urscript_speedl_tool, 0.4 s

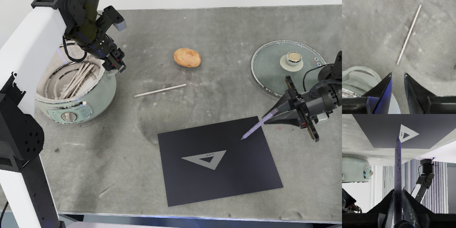R 192 582 309, -89 42 -15, 16 -1 -99, 9. L -171 556 475, 31 93 20, 58 -2 -81, 14. Camera 720, -6 87 49, 100 7 0

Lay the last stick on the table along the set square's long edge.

speedl(in_tool([0.000, 0.000, 0.000, 0.00, 0.00, 0.00]), a=5) # right
rq_move(255) # right
speedl(in_tool([0.087, 0.040, 0.098, -0.13, 0.04, 0.34]), a=5) # left
rq_move(211) # left
